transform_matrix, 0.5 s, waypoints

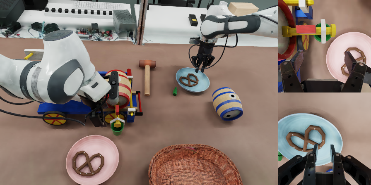R 654 -313 66, -25 -3 -97, 15 -99 -1, 29. L 285 217 156, -1 -27 -96, -100 1 1, 76. Camera -107 182 745, 65 -14 -75, -9 -99 10
right matrix: 0.958 0.146 -0.245 0.654 0.144 -0.989 -0.028 -0.313 -0.247 -0.008 -0.969 0.066; gripper: 0.029
left matrix: -0.007 -1.000 -0.010 0.285 -0.962 0.010 -0.274 0.217 0.274 0.008 -0.962 0.156; gripper: 0.076

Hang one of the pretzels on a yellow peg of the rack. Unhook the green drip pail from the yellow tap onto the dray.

right matrix: 0.960 0.133 -0.246 0.658 0.135 -0.991 -0.009 -0.311 -0.245 -0.024 -0.969 0.059
left matrix: -0.007 -1.000 -0.009 0.287 -0.961 0.009 -0.277 0.217 0.277 0.007 -0.961 0.157
